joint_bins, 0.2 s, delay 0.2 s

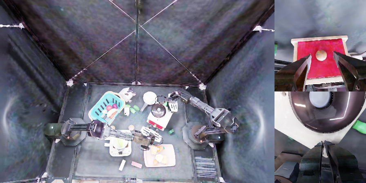R joints -49 -10 33 16 72 -54, 157 -252 123, -23 13 -96, 97 1 -23, 0. L joints -8 48 -37 36 71 98, 32 -142 66, 53 -24 -82, 45 89 3, 42. Camera -228 -6 1225, 44 0 -90, 3 -100 2

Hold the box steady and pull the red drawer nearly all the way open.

128 127 129 128 128 128 0 128 128 128 128 129 128 0
